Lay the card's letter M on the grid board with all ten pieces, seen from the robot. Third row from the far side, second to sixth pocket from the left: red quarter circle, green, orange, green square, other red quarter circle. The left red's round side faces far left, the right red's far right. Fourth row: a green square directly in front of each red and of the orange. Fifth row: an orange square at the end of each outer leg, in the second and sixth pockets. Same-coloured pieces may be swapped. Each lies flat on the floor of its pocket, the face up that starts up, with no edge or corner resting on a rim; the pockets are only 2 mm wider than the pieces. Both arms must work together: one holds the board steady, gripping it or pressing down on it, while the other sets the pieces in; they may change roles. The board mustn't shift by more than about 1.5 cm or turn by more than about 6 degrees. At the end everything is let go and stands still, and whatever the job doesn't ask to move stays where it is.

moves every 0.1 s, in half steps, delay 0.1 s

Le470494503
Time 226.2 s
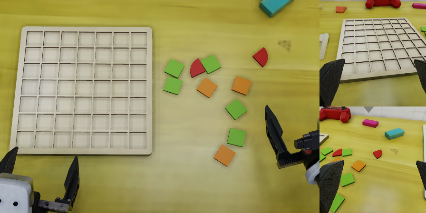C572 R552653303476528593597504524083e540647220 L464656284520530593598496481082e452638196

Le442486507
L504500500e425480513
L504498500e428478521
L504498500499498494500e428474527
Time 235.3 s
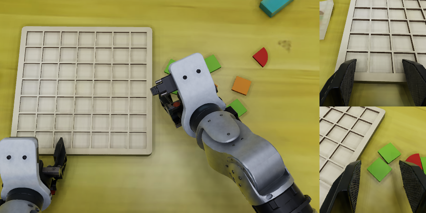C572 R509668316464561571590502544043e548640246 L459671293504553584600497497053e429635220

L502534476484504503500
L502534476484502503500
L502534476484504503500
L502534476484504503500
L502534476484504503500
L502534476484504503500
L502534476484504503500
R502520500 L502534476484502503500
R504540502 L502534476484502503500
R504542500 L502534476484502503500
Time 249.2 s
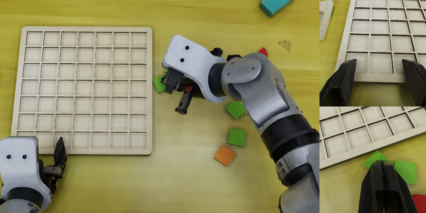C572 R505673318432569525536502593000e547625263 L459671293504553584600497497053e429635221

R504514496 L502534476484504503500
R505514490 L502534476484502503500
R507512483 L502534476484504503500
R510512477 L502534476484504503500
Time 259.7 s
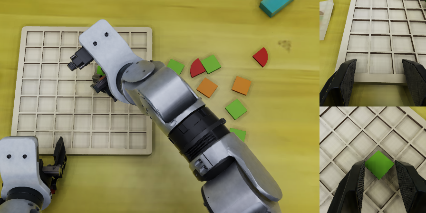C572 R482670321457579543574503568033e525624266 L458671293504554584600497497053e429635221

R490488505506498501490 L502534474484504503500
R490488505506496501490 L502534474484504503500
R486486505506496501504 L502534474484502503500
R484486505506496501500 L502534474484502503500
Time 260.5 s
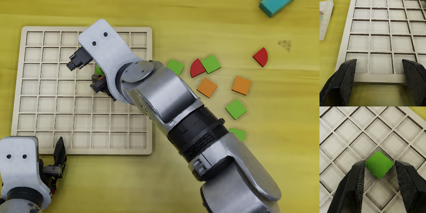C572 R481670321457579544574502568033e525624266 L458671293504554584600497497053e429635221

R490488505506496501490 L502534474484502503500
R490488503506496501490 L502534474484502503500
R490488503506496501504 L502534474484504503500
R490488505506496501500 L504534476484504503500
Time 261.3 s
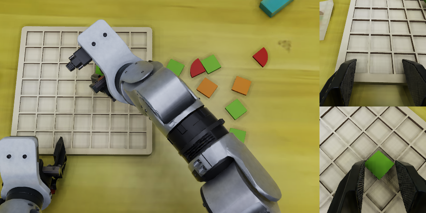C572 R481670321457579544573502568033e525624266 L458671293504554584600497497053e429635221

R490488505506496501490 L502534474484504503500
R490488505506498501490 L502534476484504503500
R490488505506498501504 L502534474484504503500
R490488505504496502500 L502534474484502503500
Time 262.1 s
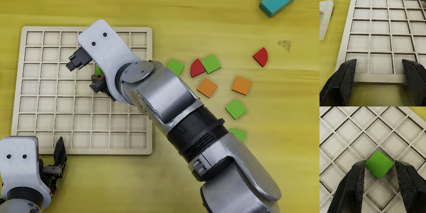C572 R481670321457579544573502568033e525624266 L458671293504554584600497497053e429635221

R490488503504496502490 L502534476484504503500
R490488503504496502490 L502534474484502503500
R490490503504496502504 L502534474484502503500
R490488505506498501500 L502534476484502503500
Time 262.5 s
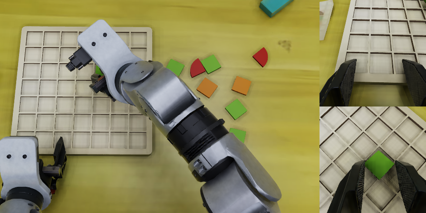C572 R481670321457579544573502568033e525624266 L458671293504554584600497497053e429635221

R492488505506498501490 L502534474484504503500
R490488505504496502490 L502534474484504501500
R490488505504496502504 L502534476484504503500
R492490505 L502534476484502503500
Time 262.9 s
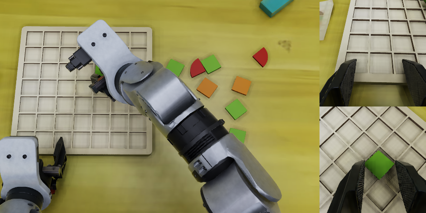C572 R481670321457579544573502568033e525624266 L458671293504554584600498496053e429635221

R490488505506498501490 L502534474484502503500
R492488505506498501490 L502534474484502503500
R492492505508496503504 L502534476484502503500
R493494507509496505500 L502534476484502503500
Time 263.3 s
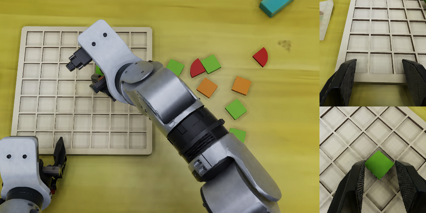C572 R481671321456578544573502568033e525625266 L458671293504554584600497497053e429635221

R495498510510498503490 L502534474484504501500
R493500509508498501490 L504534474484504501500
R495500507506498501504 L502534476484502503500
R492496505 L502534476484502503500
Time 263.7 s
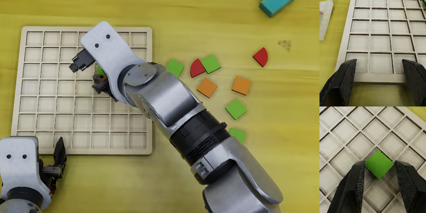C572 R482672322456577547574501568033e525625266 L458671293504554584600497497053e429635221

R488494505504496502490 L502534476484502503500
R487494509 L502534474484504503500
R484494505504496500504 L502534474484504503500
R482492502 L502534474484504503500
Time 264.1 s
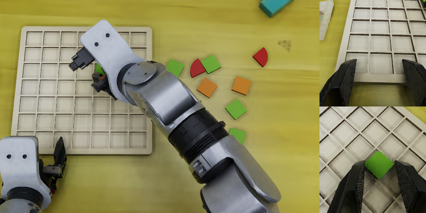C572 R480672322455576546573502568033e525625266 L458671293504554584600498497053e429635221

R486492501504498500490 L502534474484502503500
R490492503 L502534474484502503500
R492490503502498500514 L502534474484502503500
R492488503502498500512 L504534474484504501500
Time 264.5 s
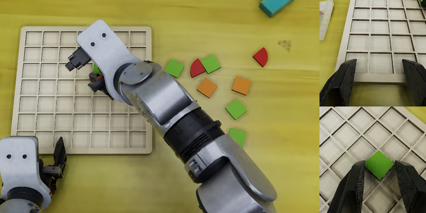C572 R480672322455576547573501568036e524624266 L458671293504554584600498497053e429635221

R494486505504498500508 L504534474484504501500
R494482505 L502534476484502503500
R492482505504496502500 L502534474484502503500
R492486505 L502534474484502503500
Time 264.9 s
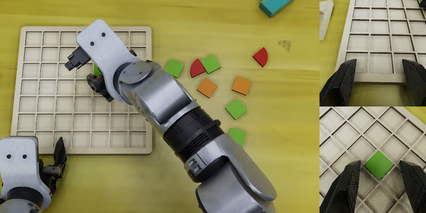C572 R480671322456577546573501568044e524624266 L458671293504554584600498497053e429635221

R494488505 L502534474484504503500
R492488505 L502534476484504501500
R493488507 L502534474484504503500
R493488507 L502534474484502503500
R492486505 L502534476484502503500
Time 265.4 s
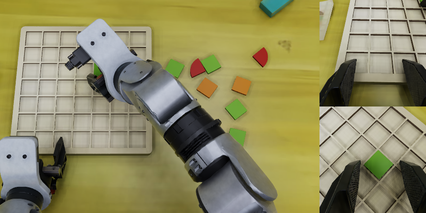C572 R480671322456577546573501568044e524624266 L458671293504554584600498497053e429635221

R490486505506496501500 L502534476484502503500
R490486505506496501500 L502534474484502501500
R492488505 L504534474484504501500
R492490505 L502534474484504503500
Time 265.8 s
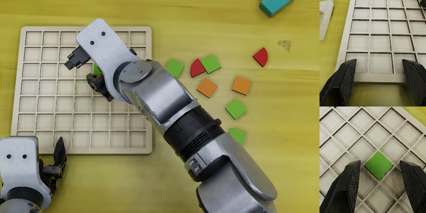C572 R480671322456577546573501568044e524624266 L458671293504554584600498497053e429635221

R492490505 L502534476484502503500
R492490505 L502534474484502503500
R492490505 L502534474484502501500
R492488505 L502534474484504503500
R492490503 L502534474484504503500
R494490503 L502534474484502503500
R494490505 L502534476484502503500
R494492503 L502534474484502503500
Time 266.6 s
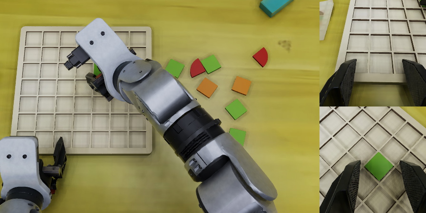C572 R479670323455576546573501569044e524624266 L458671293504554584600498497053e429635221

R496494502 L504534474484504501500
R496492502 L504534476484504501500
R496492502 L502534474484502503500
R494492503 L502534474484502503500
R496494502 L502534476484502503500
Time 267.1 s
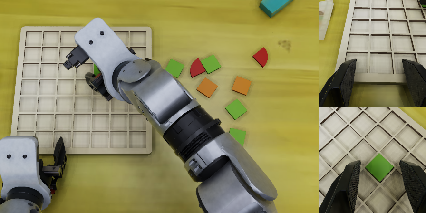C572 R479670323455576546573501569044e524624266 L458671293504554584600498497053e429635221

R496494502 L502534474484504501500
R510482503502504502487 L504534474484504501500
R525470506502508502487 L502534476484504503500
R545466506504520504492 L502534474484502503500
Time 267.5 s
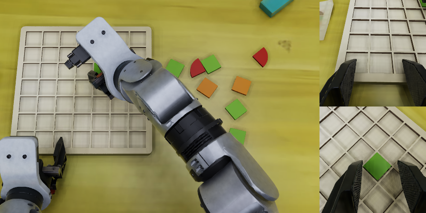C572 R482669323456576548574500567032e526625265 L458671293504554584600498496053e429635221

R551470503507528505500 L502534474484502503500
R561474505507536507500 L502534476484502501500
R569472510509540507500 L502534476484502501500
R575474511511542507500 L502534476484502503500
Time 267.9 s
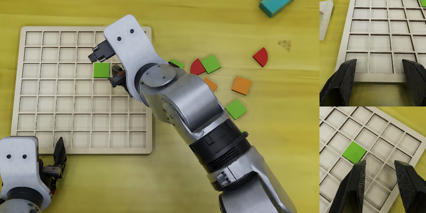C572 R493667323466574557586501550032e531631262 L458671293504554584600498496053e429635221

R577480509510542505500 L502534476484502503500
R579480511512542505500 L502534474484502501500
R579484513510542503500 L504534474484504501500
R577486511510542503500 L502534476484502503500
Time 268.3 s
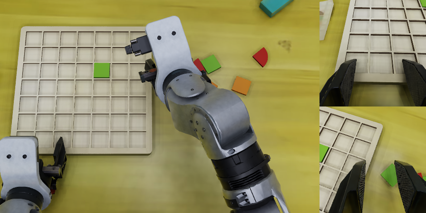C572 R507665324481571568596501526032e534636257 L458671293504554584600498497053e429635221

R577490509510544503500 L502534474484502503500
R577492509512544503500 L502534474484502503500
R579492513514544501500 L504534474484504501500
R577494511512542499500 L504534476484504501500
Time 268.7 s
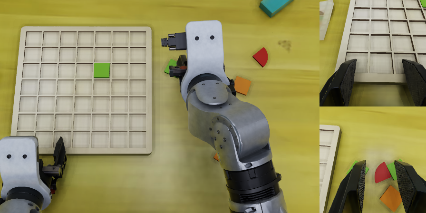C572 R519665325497568573600501503032e534639253 L458671293504554584600498497053e429635221

R579496509512542499500 L502534474484504503500
R573500509512540499500 L502534474484502503500
R567502508510536499500 L502534474484502503500
R543502506506524497500 L502534476484502503500
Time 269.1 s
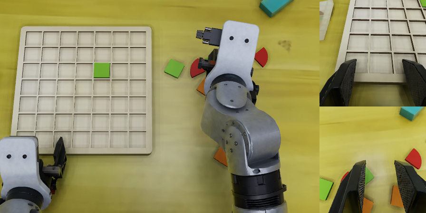C572 R534666326518564575597502476032e534641250 L458671293504554584600498497053e429635221

R536504503506520497500 L502534476484504501500
R532506503506518497500 L504534474484504501500
R526504504506516499500 L504534474484504501500
R522504502504510500500 L502534474484502503500
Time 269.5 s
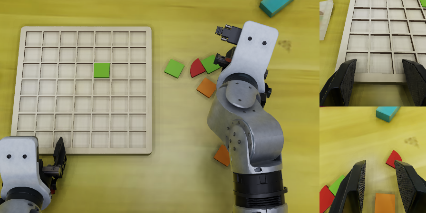C572 R540667327527562574594502465032e534641250 L458671293504554584600498497053e429635221

R518504502 L502534476484502503500
R518504502502502498500 L502534474484502503500
R518504502 L502534474484502501500
R512502501 L502534476484502501500
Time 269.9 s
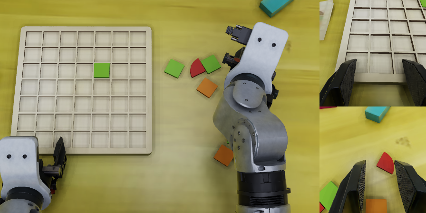C572 R543669327529562573592502462032e535641250 L458671293504554584600498497053e429635221

R510504501 L502534476484502503500
R508508501 L502534474484502503500
R510510503 L502534476484502503500
R506506503 L502534474484504501500
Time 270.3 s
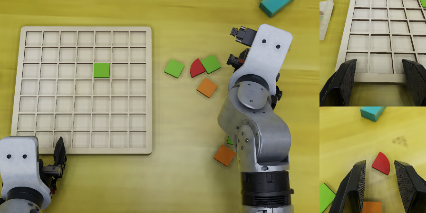C572 R545670327529562573592502462032e536641250 L458671293504554584600498497053e429635221

L504534474484504501500
L504534476484504501500
R500496502 L502534476484502503500
R500494502 L502534474484502503500
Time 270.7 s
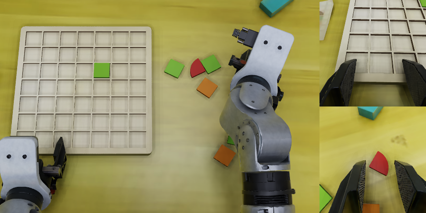C572 R545671327529562573592502462032e536641250 L458671293504554584600498497053e429635221

R500496500 L502534476484502501500
L502534476484502503500
L502534474484502503500
R498496502 L502534476484502503500
R498496502 L504534476484504501500
L504534474484504501500
L502534476484502503500
R500510502 L502534476484502503500
R500522504502496498500 L502534474484502503500
R500528502 L504534474484504501500
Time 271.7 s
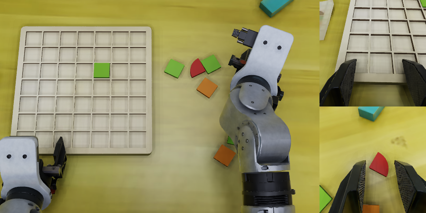C572 R545671327529561574593502462032e536641250 L458671293504554584600498497053e429635221

R502526498 L504534474484504501500
R500516496 L502534474484504503500
R500510496 L502534474484504503500
R498508496498500500486 L502534474484502503500
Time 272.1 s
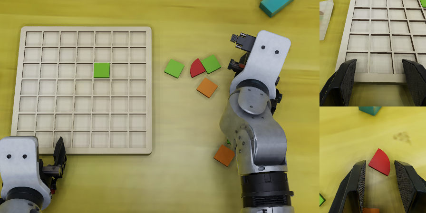C572 R545674327529560575593501463032e536641249 L458671293504554584600498497053e429635221

R498506496498500500486 L502534476484502503500
R500508496496500500492 L502534474484502503500
R498506496498500500494 L504534474484504501500
R498508496496500500494 L504534474484504501500
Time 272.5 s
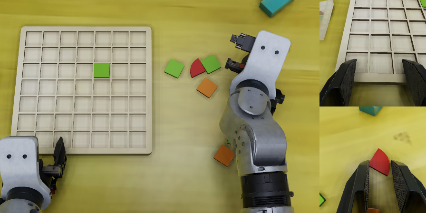C572 R545674328528560575593501464023e536641249 L458671293504554584600498497053e429635221

R498506496498500500494 L502534476484502503500
R498500496496500500504 L502534476484502503500
R498490496 L502534474484502503500
R498480496 L502534474484504501500
R498468500 L504534474484504501500
R484464499500494502500 L502534476484504503500
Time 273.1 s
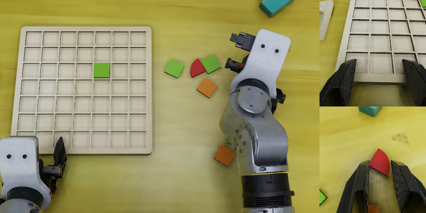C572 R545672327529561574593500464023e536641249 L458671293504554584600498497053e429635221

R472462497498490502500 L502534474484502503500
R449466493494478503500 L502534474484502503500
R429472490490468503500 L502534476484502501500
R413480488490460503500 L502534476484502501500
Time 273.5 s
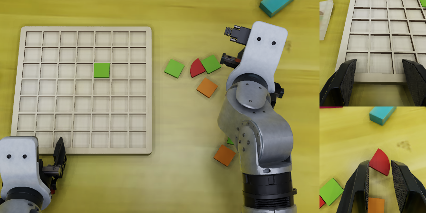C572 R539666326521562575596500473023e536641250 L458671293504554584600498497053e429635221

R408486486490460501500 L502534476484502501500
R433492490492470501500 L502534474484502503500
R431494490490470501500 L502534476484502501500
R423496489490466501500 L502534476484502501500
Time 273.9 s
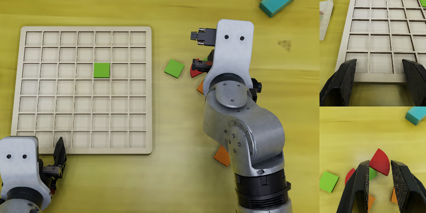C572 R527663325507566575600498492023e535640252 L458671293504554584600498497053e429635221

R437498490492472501500 L502534474484502501500
R432502486492470501500 L504534474484502501500
R425502487490466499500 L502532476486502503500
R435502490492472499500 L502534476484502503500
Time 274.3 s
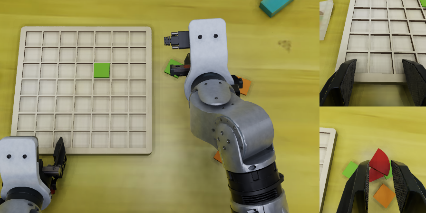C572 R516662324494568573599497511023e534638254 L458671293504554584600498497053e429635221

R434508486490472499500 L502534474484502503500
R424512485488468499500 L502534474484502503500
R439508487490474499500 L504534476484504501500
R438512485490474499500 L504534476484504501500
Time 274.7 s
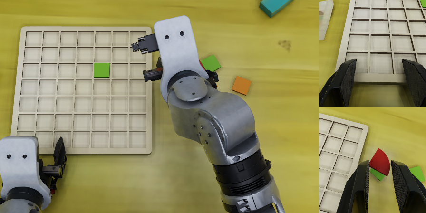C572 R505662323483572568596496528023e532636257 L458671293504554584600498497053e429635221

R438512485490474499500 L502534474484502503500
R451510490492478499500 L502534474484502503500
R455512490494480499500 L502534476484502503500
R457512490494482501500 L502534474484504503500
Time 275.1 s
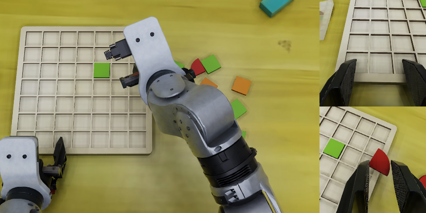C572 R497664321477575562591495540023e530633260 L458671293504554584600498497053e429635221

R463510493496484500500 L504534474484504501500
R467510495496490500500 L502534476484504503500
R472510497498494500500 L502534474484502503500
R476508498498496500500 L502534474484502503500
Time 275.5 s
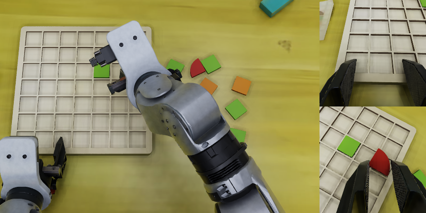C572 R492666320473576559588495547023e529632261 L458671293504554584600498497053e429635221

R480508498 L502534476484502503500
R484504499 L504534476484504501500
R486506499 L504534474484504501500
R488508499 L502534474484504503500
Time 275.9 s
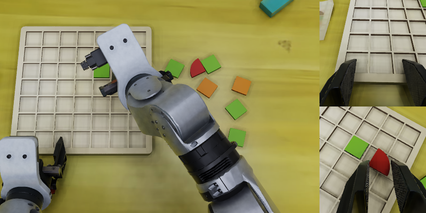C572 R490667320472577558587495548023e527631261 L458671293504554584600498497053e429635221

R488510499 L502534476484502503500
R492508499 L502534474484502503500
R496506498 L502534474484502503500
R496502498 L502534474484504501500
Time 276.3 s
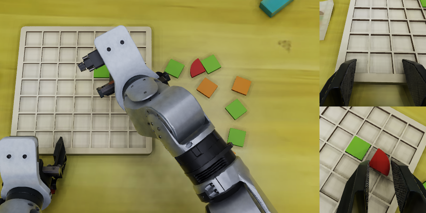C572 R489669320473576558587495548023e527632261 L458671293504554584600498497053e429635221

R496502498 L502534474484504503500
R496502498 L502534474484502503500
R496500498 L502534476484502503500
R496500498 L502534476484502503500
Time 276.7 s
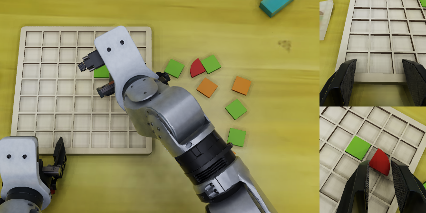C572 R489669320472576558587495548023e527632261 L458671293504554584600498497053e429635221

R496500498 L502534476484504501500
R496500498 L504534474484504501500
R496500498 L502534474484502503500
R496500498 L502534476484502503500
L502534476484502503500
L504534474484502501500
L504534474484504501500
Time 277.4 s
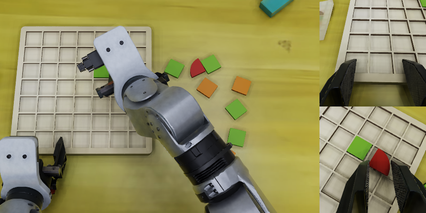C572 R488669320472576558587496548023e527632261 L458671293504554584600498497053e429635221

R496506500500498502500 L502534476484504501500
R496514500 L502534474484502503500
R496518500 L502534474484502503500
R500518502 L502534476484502501500
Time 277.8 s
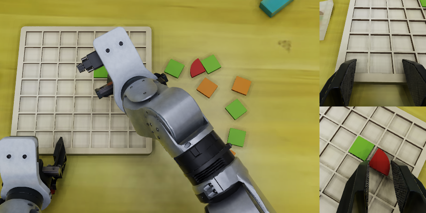C572 R488670320471576558587497549023e527632261 L458671293504554584600498497053e429635221

R500510502 L502534476484504503500
R500506502 L502534474484502503500
R496502502 L504534474484502503500
R494502505 L502534476484502503500
